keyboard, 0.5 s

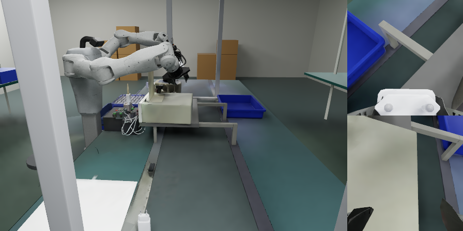R 39 261 1350, 28 65 70, 94 -32 -8, 59. L 54 230 1883, 58 73 -36, -73 26 -64, 38. Camera 624, 0 32 95, 100 1 0

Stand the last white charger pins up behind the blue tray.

R> f2 s1 L> a10 f117 w67 k6 q24 j9 x38
